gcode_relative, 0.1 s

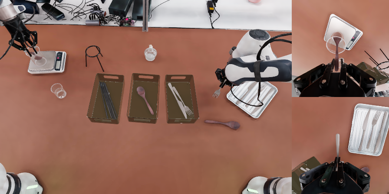R 504 -400 104, -1 0 -100, -58 -82 1, 7. L 629 573 172, -36 -23 -91, 53 -85 0, 26. Camera -5 5 961, 45 -1 -89, 1 -100 2

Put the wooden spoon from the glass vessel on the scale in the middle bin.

T1 G91 G1 X-3.3 Y11.4 Z2.1 A0.0 B-0.1 C0.8 S0.0
T2 G91 G1 X0.0 Y0.0 Z0.0 A0.0 B0.0 C0.0 S0.5
